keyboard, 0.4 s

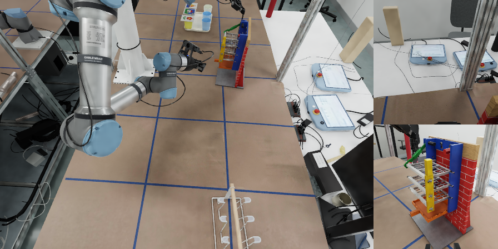R 88 696 885, 61 50 61, 70 0 -71, 32. L 353 620 1303, 74 64 -18, -22 -1 -98, 24. Camera 972, 1 82 58, 100 -1 0

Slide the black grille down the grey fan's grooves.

L> f3 x24
